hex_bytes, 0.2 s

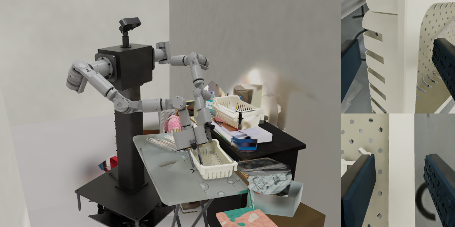R 134 806 1468, 26 87 -42, -96 17 -23, 34. L 215 790 1688, 17 72 -68, 17 -70 -70, 56. Camera 856, 0 34 94, 100 0 0

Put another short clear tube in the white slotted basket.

7FB7FB7C8800800800A1D8087FE7BE80080080069A
